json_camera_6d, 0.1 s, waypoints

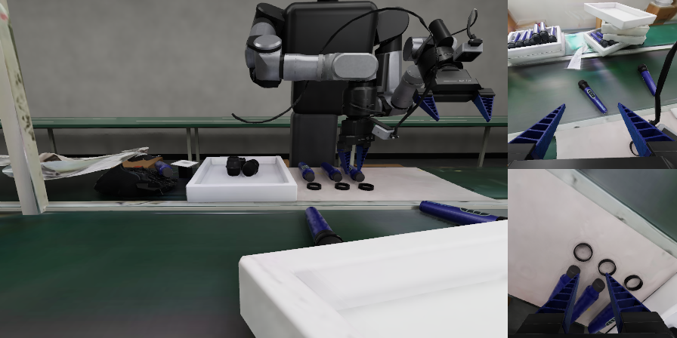R 296 2 793, 8 97 21, -85 18 -50, 52. L 476 -119 610, -12 78 -61, -99 -4 14, 103. Camera 262, 0 -97 -26
{"right": {"position": [0.296, 0.002, 0.793], "rotation": [0.525, 0.142, -0.839, -0.848, 0.176, -0.501], "gripper": 0.052}, "left": {"position": [0.476, -0.119, 0.610], "rotation": [-0.083, -0.621, -0.779, -0.989, -0.044, 0.141], "gripper": 0.103}}

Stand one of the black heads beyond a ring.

{"right": {"position": [0.247, -0.014, 0.792], "rotation": [0.377, 0.318, -0.870, -0.926, 0.125, -0.356], "gripper": 0.052}, "left": {"position": [0.476, -0.119, 0.610], "rotation": [-0.083, -0.621, -0.779, -0.989, -0.044, 0.141], "gripper": 0.103}}
